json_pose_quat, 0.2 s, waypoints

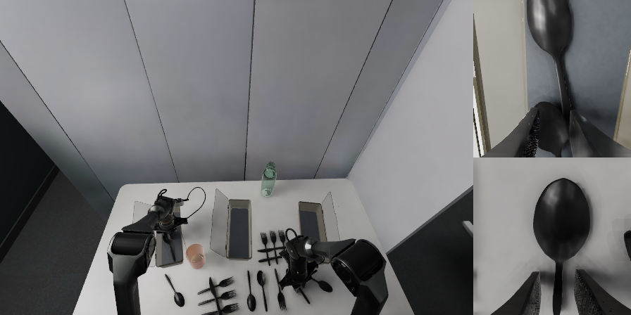R 162 -217 16, -30 -14 -94, 41 -91 1, 26. L 393 308 35, 2 18 -98, 26 -95 -17, 21. Camera -62 36 976, 68 -4 -73, -5 -100 1
{"right": {"position": [0.162, -0.217, 0.016], "rotation": [0.040, 0.963, 0.207, -0.165], "gripper": 0.026}, "left": {"position": [0.393, 0.308, 0.035], "rotation": [0.089, -0.987, -0.132, -0.020], "gripper": 0.021}}

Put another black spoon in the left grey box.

{"right": {"gripper": 0.024}, "left": {"position": [0.392, 0.308, 0.035], "rotation": [0.089, -0.987, -0.133, -0.020], "gripper": 0.022}}
